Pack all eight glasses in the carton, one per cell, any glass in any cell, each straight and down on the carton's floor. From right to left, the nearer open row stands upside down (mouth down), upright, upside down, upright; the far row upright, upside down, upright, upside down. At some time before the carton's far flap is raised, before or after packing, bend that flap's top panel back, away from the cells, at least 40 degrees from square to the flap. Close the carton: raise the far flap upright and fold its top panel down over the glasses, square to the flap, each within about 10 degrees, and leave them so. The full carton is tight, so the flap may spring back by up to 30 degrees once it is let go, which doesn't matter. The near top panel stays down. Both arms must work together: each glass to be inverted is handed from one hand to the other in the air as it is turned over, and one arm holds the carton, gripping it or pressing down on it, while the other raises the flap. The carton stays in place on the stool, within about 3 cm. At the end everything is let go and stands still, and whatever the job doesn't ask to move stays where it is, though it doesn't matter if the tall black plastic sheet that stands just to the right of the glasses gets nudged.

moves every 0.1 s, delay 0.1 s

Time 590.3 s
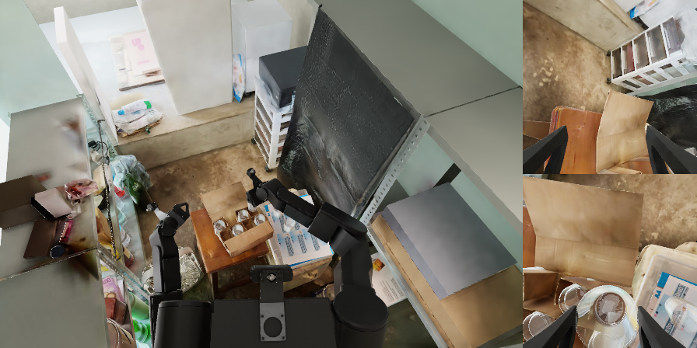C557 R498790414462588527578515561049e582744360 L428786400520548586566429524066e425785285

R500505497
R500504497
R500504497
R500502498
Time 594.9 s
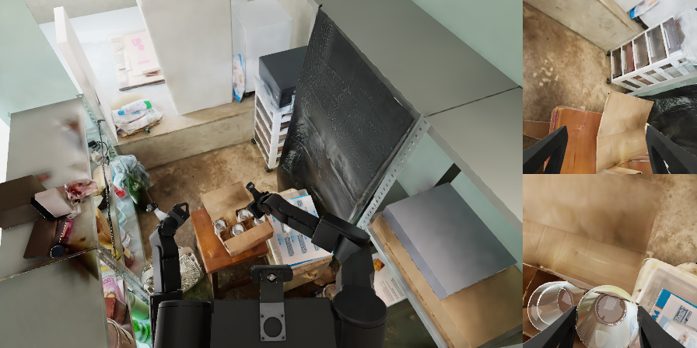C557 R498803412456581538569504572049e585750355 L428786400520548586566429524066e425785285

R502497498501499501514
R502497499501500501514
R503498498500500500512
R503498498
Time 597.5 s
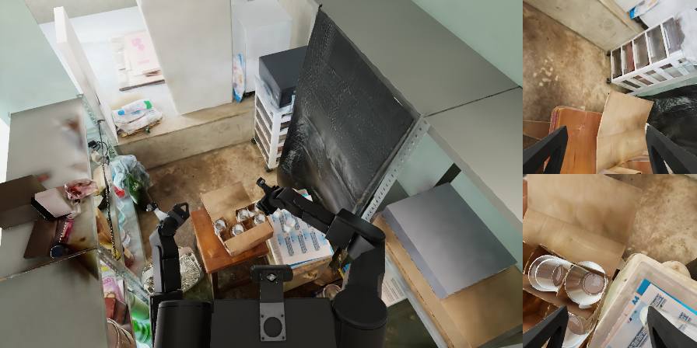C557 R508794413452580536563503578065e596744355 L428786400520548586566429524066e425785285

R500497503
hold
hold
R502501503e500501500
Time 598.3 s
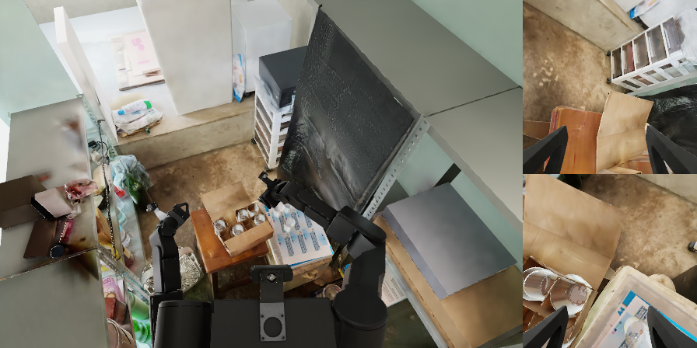C557 R510790421449576540560498580065e597744354 L428786400520548586566429524066e425785285

R544537518502499499500e505519485
R550544511499498498500e506520483
R552547503496498498500e506518483
R550547496494499499500e506516484
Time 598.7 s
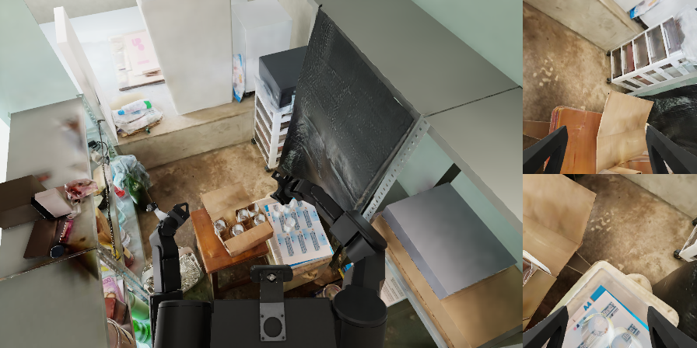C557 R524799428446573541553493584065e598749350 L428786400520548586566429524066e425785285

R544545488493499499500e505515485
R536539485493500500500e505513487
R525529487495500500500e503509490
R513518492497500499500e502505495
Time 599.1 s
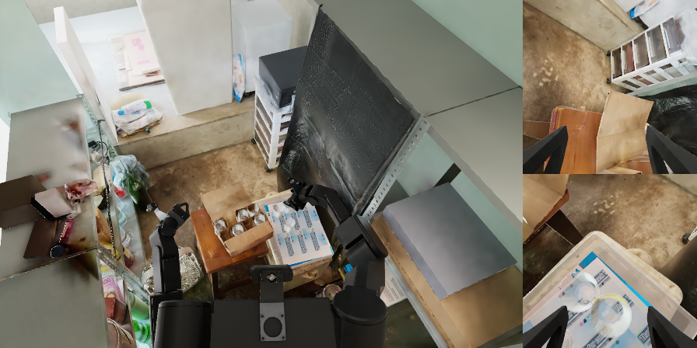C557 R537810426444575534550498587065e600753346 L428786400520548586566429524066e425785285

R509512495498502499500
R508512495498502499500
R507512494
R506512493497501499500
R507512493497501498500
R506511494
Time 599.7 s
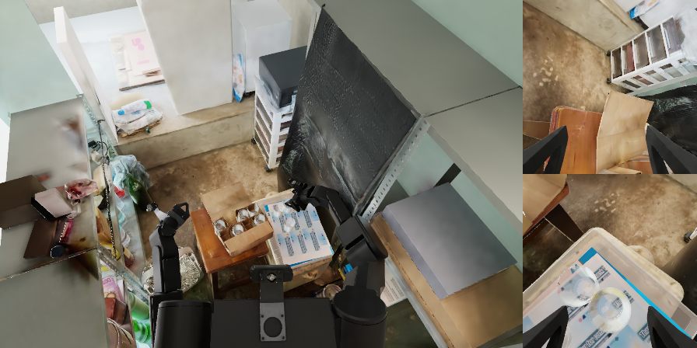C557 R538811426443575534550498587065e600753346 L428786400520548586566429524066e425785285

R505510495
R505507497
R502500501
R499494503
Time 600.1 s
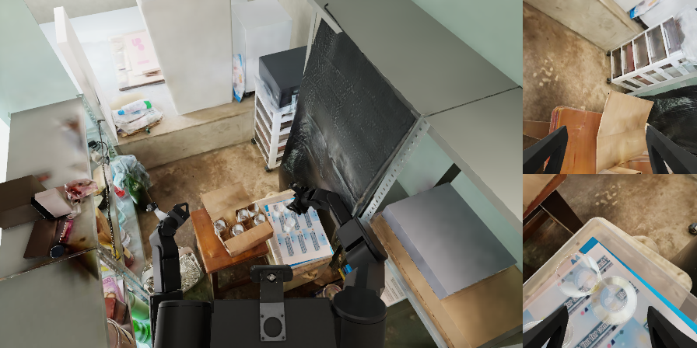C557 R540815424444577532551501586065e600754345 L428786400520548586566429524066e425785285

R498494503
R498494503
R498495502
R498497501
R499498500
R499498500
R499498500
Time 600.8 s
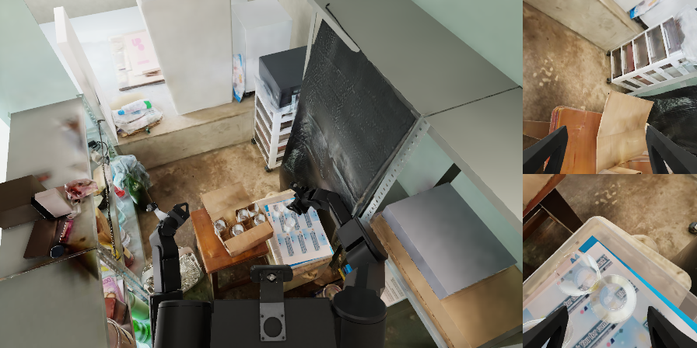C557 R540815424445577532551501586065e600754345 L428786400520548586566429524066e425785285

hold
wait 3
R496500504
R494500507500501501500
R493502508
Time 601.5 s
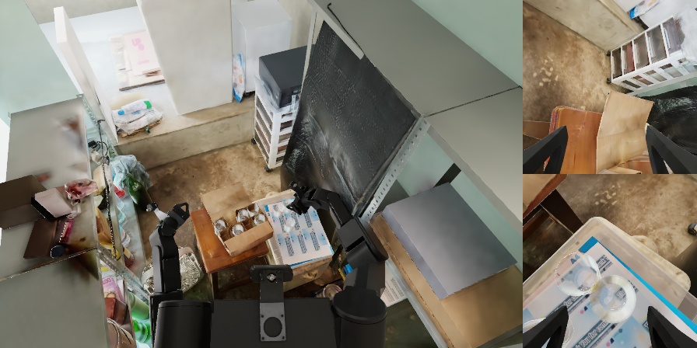C557 R540815424445577532551500586065e600754345 L428786400520548586566429524066e425785285

R495504507
R495506504
R495508503
R494509503
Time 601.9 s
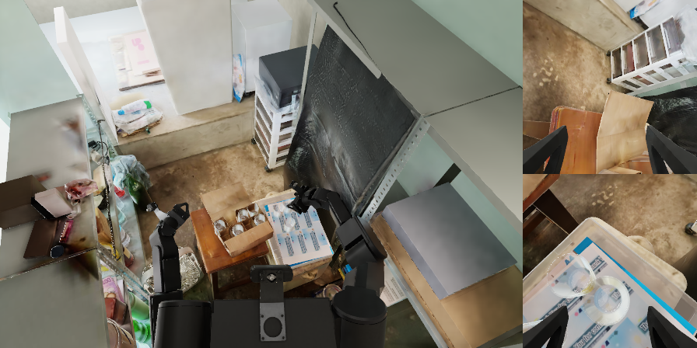C557 R541816426445576534552499586065e599754346 L428786400520548586566429524066e425785285

R494511502
R494511501499499500500
R493512500
R493511501
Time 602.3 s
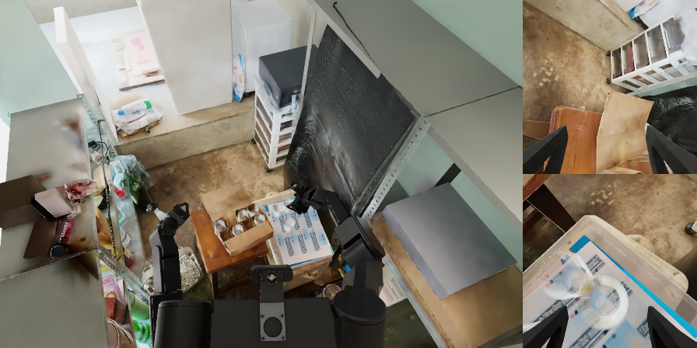C557 R541819426445576534552499586065e598754347 L428786400520548586566429524066e425785285

R493510502499498500500
R492507501
R493506502499500499500
R492504502
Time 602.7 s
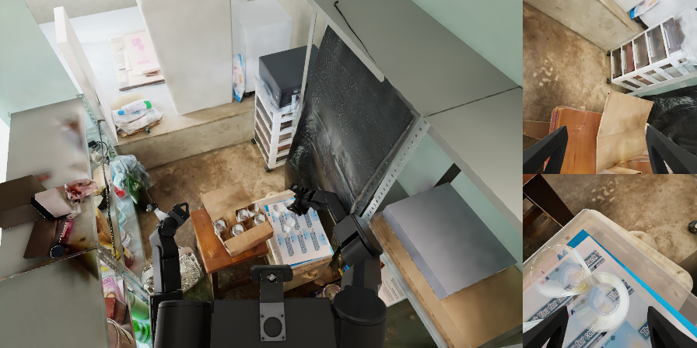C557 R541822426445577533550499586065e596753349 L428786400520548586566429524066e425785285

R491505501500500501500
R491506501
R489507500499501500500
R487507500
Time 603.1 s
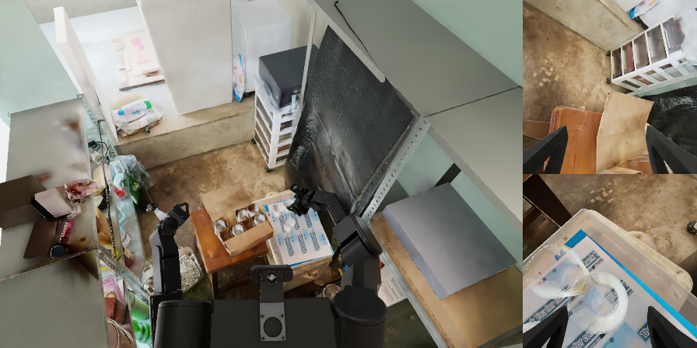C557 R541823427445576534551499586065e596753349 L428786400520548586566429524066e425785285

R484503499
R484503498
R486502498
R487503498
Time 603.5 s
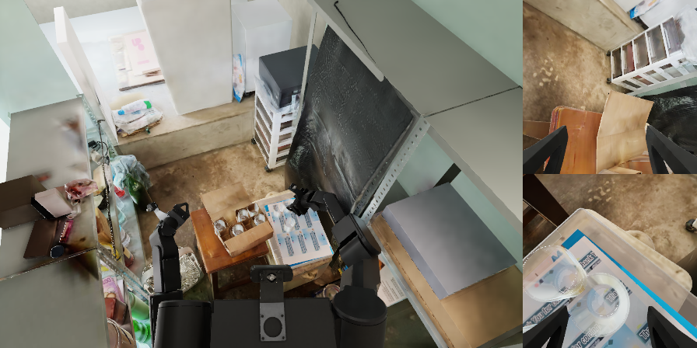C557 R541824427446576535552499585065e595753349 L428786400520548586566429524066e425785285

R487502499
R487503498
R489502499
R495501499
hold
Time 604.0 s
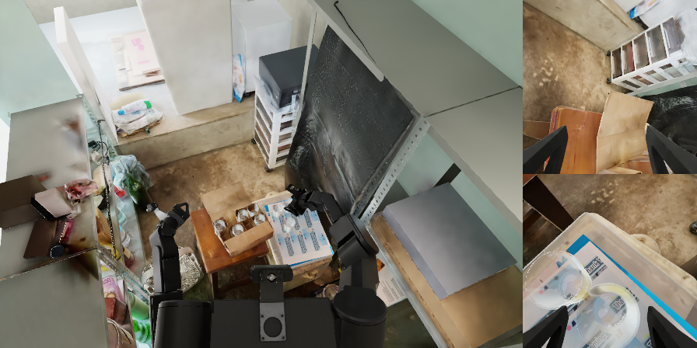C557 R538824427445576534552500586065e593754349 L428786400520548586566429524066e425785285

hold
hold
R500500500500500499474
R500500500500500499474
R499499500500499500484
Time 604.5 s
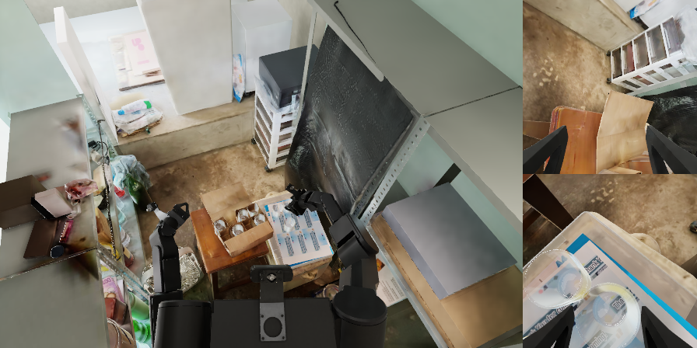C557 R538825427445577534552500585052e593754349 L428786400520548586566429524066e425785285

R499499500500499500491
R500500501500500500491
R500500501500500500491
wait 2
R500495500
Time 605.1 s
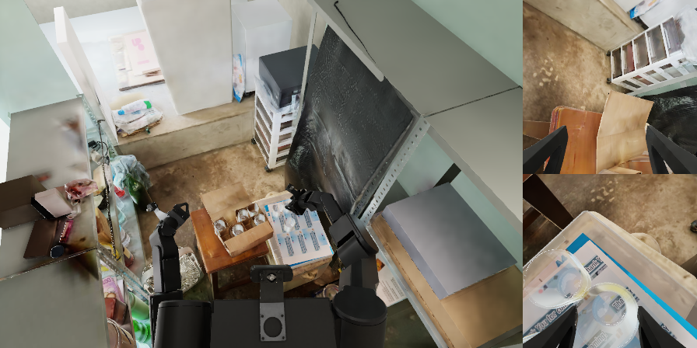C557 R538825427445577533552500586049e593754350 L428786400520548586566429524066e425785285

R500490500
R501475501
R501463501
R502451503503500503490
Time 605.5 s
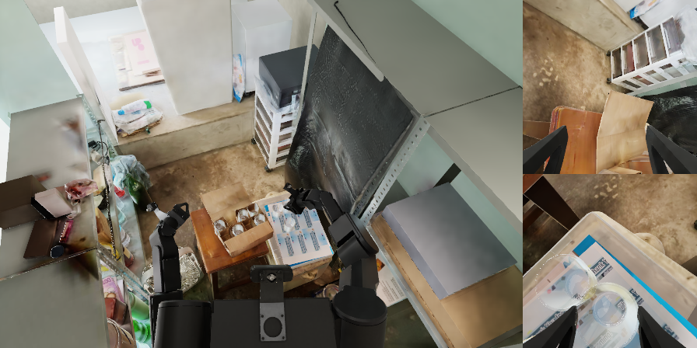C557 R536820426446579531550501586049e594753349 L428786400520548586566429524066e425785285

R509450502503501501490
R497450494505498500490
R482449485506494499490
R470451477507491498490
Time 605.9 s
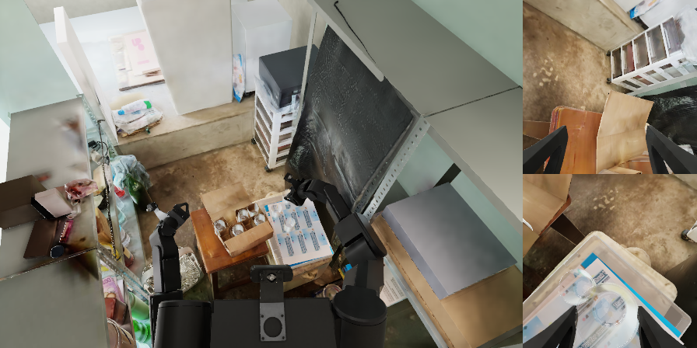C557 R534802426448579532549497587049e599752347 L428786400520548586566429524066e425785285

R468452477508491498490
R467458475508491497490
R464464472508491497490
R462477472507491497490
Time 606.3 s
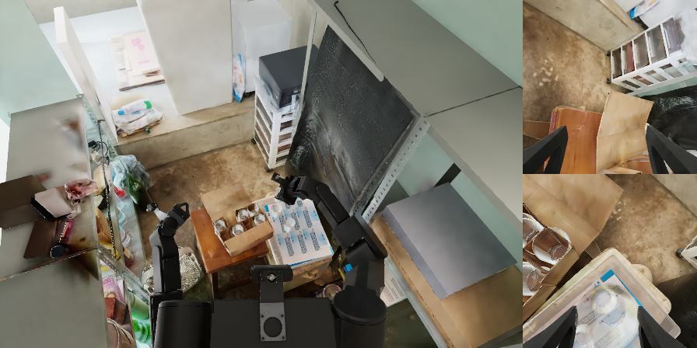C557 R523786419449579534540486591049e600753346 L428786400520548586566429524066e425785285

R461490471505491498490
R460498471504491498490
R462500471504491498490
R464499472504492497490
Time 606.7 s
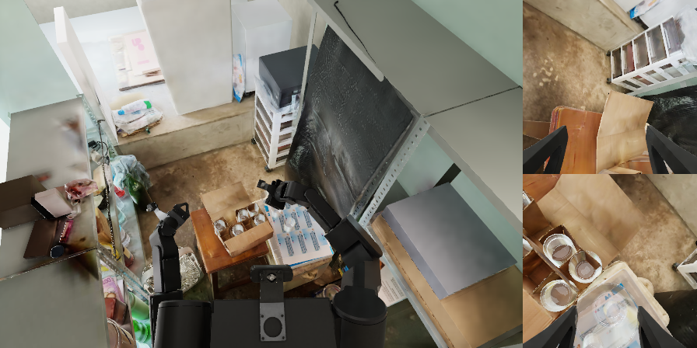C557 R510781410450579535530478593049e595755347 L428786400520548586566429524066e425785285

R466498474503493498490
R475498480502495500490
R481501483502496500490
R486504484502497499490
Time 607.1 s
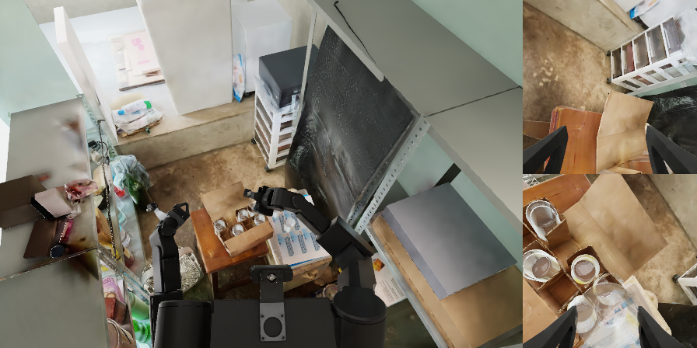C557 R500781403451580535522473594049e590757348 L428786400520548586566429524066e425785285

R483504482501496499490
R483502482501496500490
R489501488
R495504490
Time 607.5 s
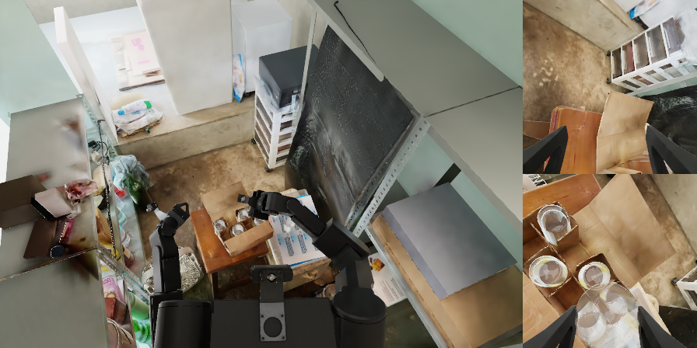C557 R495781400451580535518470594049e587758348 L428786400520548586566429524066e425785285

R497507490
R497508489
R497508488
R497507489
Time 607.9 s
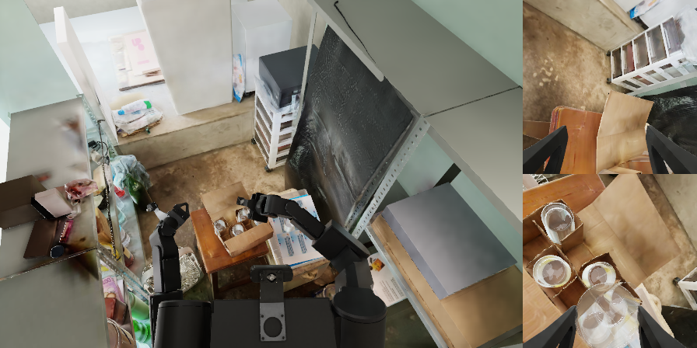C557 R495784398452580535518470594049e587759347 L428786400520548586566429524066e425785285

R497507489
R497505491
R498503493
R498500495
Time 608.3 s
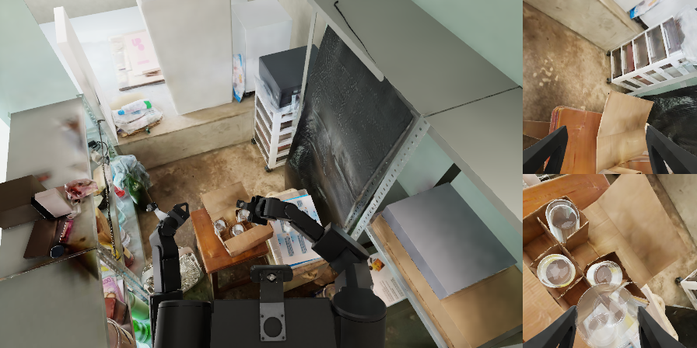C557 R495786396452581535518470594049e587761346 L428786400520548586566429524066e425785285

R498500495
R498500495
R499500495
R499501496
R500500498
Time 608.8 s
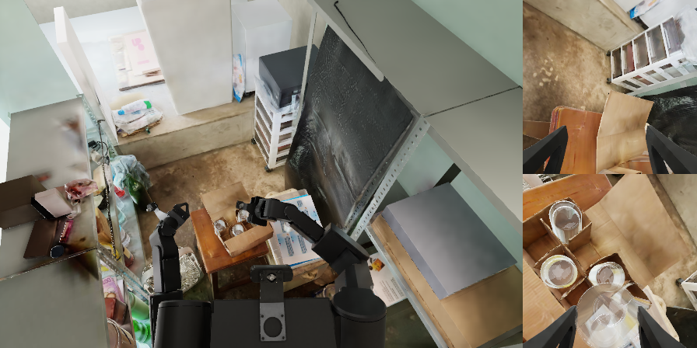C557 R494786395451580534518470594049e587761346 L428786400520548586566429524066e425785285

hold
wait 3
R499504497499502500490
R497507494499504500490
R494508489
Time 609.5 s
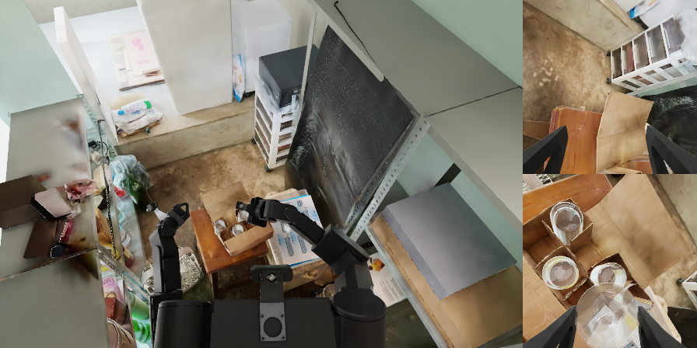C557 R494787395452580535520471593049e587762345 L428786400520548586566429524066e425785285

R492506487
R493505489
R494507490
R494508489499500499490
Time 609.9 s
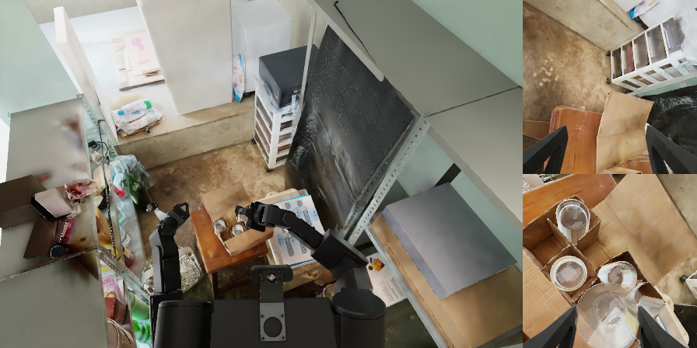C557 R493789392452580536522471593049e586765342 L428786400520548586566429524066e425785285

R493507491
R492504493499498501490
R493504494
R496506495
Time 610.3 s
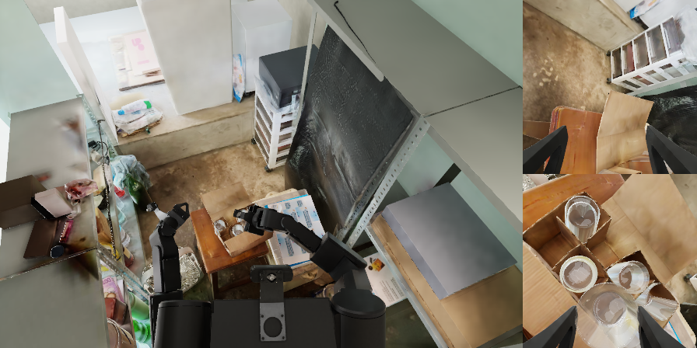C557 R492792389453581536522472593049e586767341 L428786400520548586566429524066e425785285

R496509494
R497509496
R498509498
R498511499
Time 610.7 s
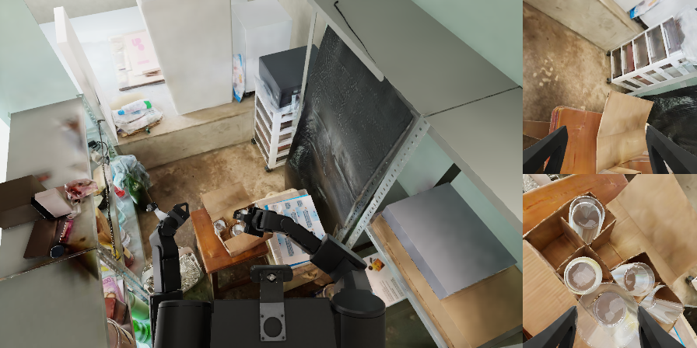C557 R491793388452580535521472593049e586767340 L428786400520548586566429524066e425785285

R499512500
R500510500
R500507499
R499505499
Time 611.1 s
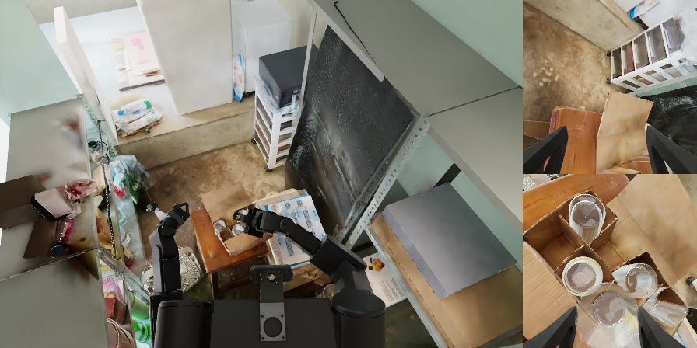C557 R491795388451580536522472593049e585768340 L428786400520548586566429524066e425785285

R499505499
R499505499
R499505499
R499504499
R499503499
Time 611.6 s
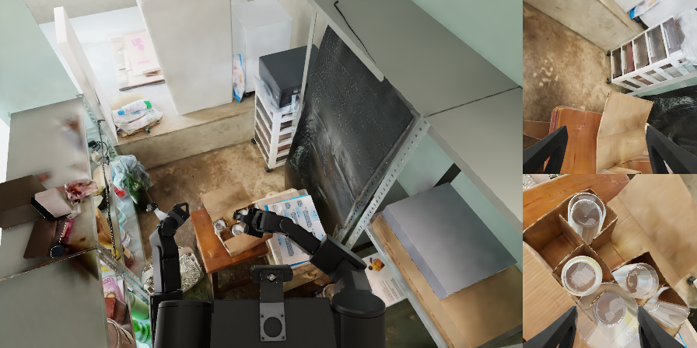C557 R491795389452580535522472594049e585768340 L428786400520548586566429524066e425785285

R500502499
R500501499
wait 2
R498501500499503502490
R497501500498507504490
R498501500497507504490
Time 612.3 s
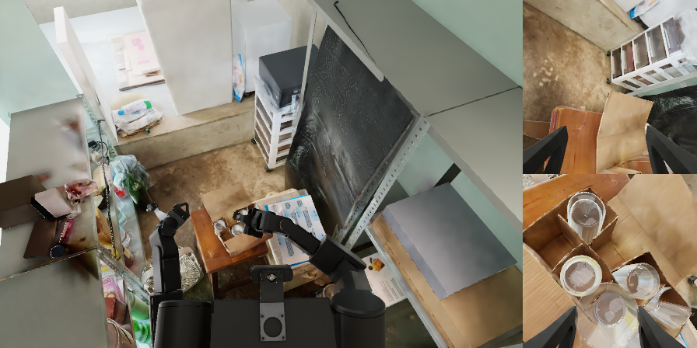C557 R491796389452580536524473593049e585768340 L428786400520548586566429524066e425785285

R499499502496504505490
R500499503497505505490
R501502502497507505490
R501502501497507504490
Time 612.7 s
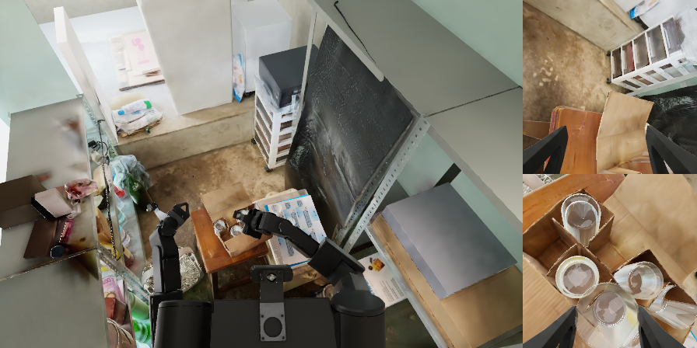C557 R491797389451580536531478592049e584770337 L428786400520548586566429524066e425785285

R502502501498507504490
R502502503498508505490
R502503503497509505490
R502503503497509505490
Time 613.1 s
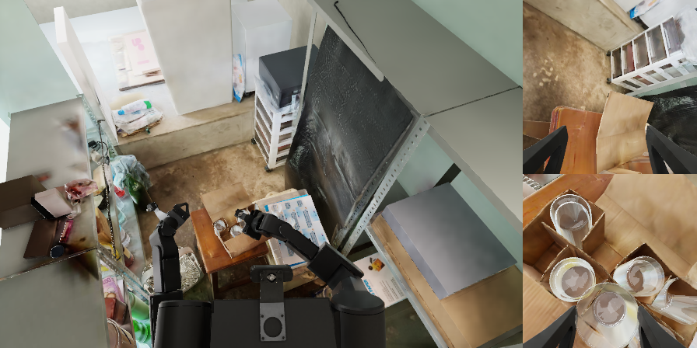C557 R491799389451578538541482590049e583773334 L428786400520548586566429524066e425785285

R502503504497509505490
R502504504496509505490
R502503504496509504490
R503502504496509504490
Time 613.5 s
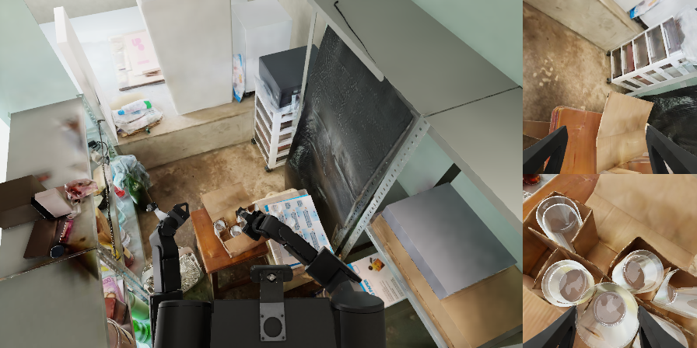C557 R491801390451578540551489585049e582776331 L428786400520548586566429524066e425785285

R503500504496508505490
R504499505496507505490
R505499507496507505490
R505498506497505504490
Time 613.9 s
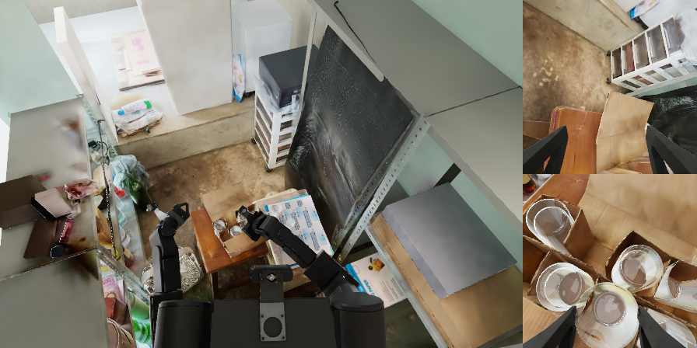C557 R492803390451577540558495581049e580778328 L428786400520548586566429524066e425785285

R504497505499503502490
R503495505500502502514
R503495505500502502514
R503496505500502501512
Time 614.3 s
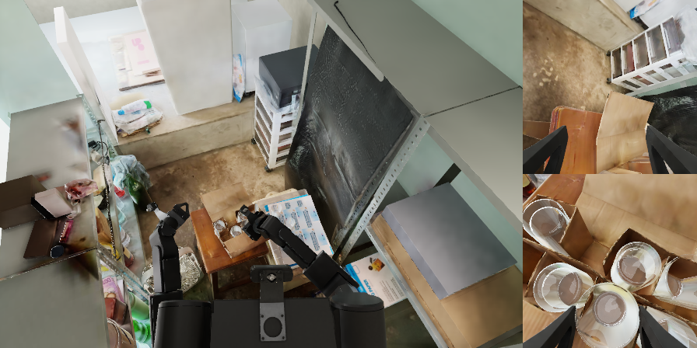C557 R492803390451577540559497580055e580778327 L428786400520548586566429524066e425785285

R503496505
R502496504
R501497503
R500498502
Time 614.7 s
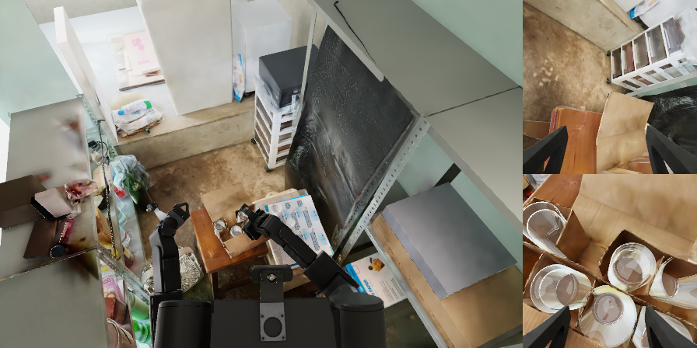C557 R493803391451577540560497580062e580778327 L428786400520548586566429524066e425785285

R500498501
hold
R507483502500502501500
R513468502500504501500
R525469505503507501500
R535482506503509501500
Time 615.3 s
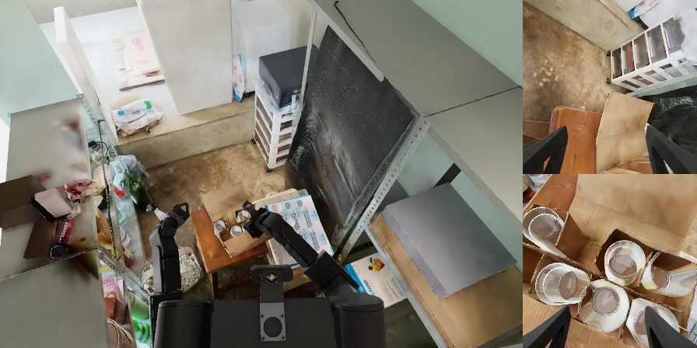C557 R495797391452578540564500577062e581778327 L428786400520548586566429524066e425785285

R545496506502511499500
R538505502500508497500
R534503500500507498500
R537497503501509499500
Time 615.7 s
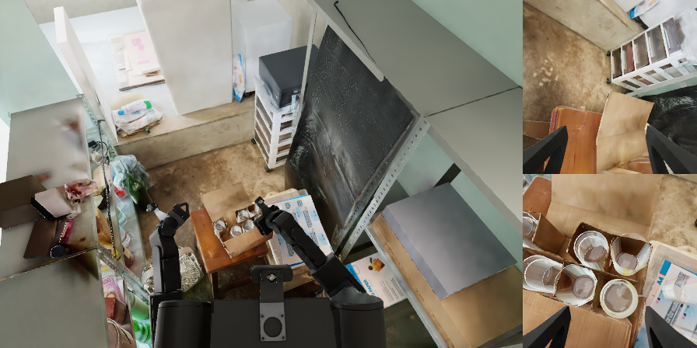C557 R506794393455577546572501569062e586779323 L428786400520548586566429524066e425785285

R548499504501511498500
R536502502501507497500
R532506502501507498508
R535510504501508499508
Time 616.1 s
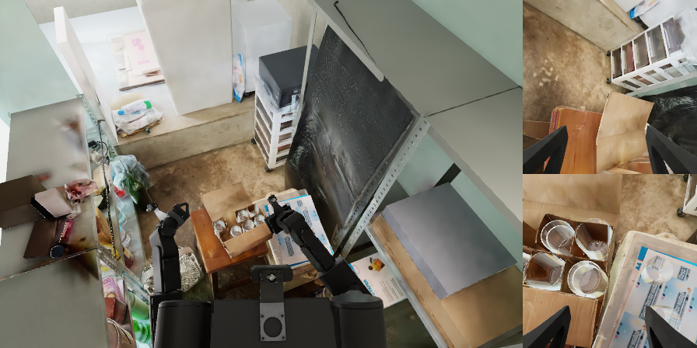C557 R517793395460576551580501560063e592779319 L428786400520548586566429524066e425785285

R547516505501510497506
R536512503500507497500
R528518502500504497500
R526525504501504498500
